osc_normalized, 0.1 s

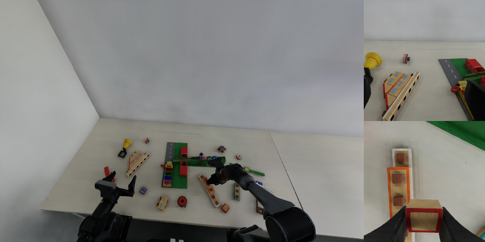R 249 -193 108, 22 10 -97, 45 -89 1, 31. L 170 272 214, 97 -11 -20, -11 -99 1, 100. Camera -93 -7 906, 69 4 -72, 10 -99 3

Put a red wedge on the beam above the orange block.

[-0.082, -0.014, -0.030, 0.002, -0.009, 0.020, 1.00, 0.000, 0.000, 0.000, 0.000, 0.000, 0.000, -1.00]
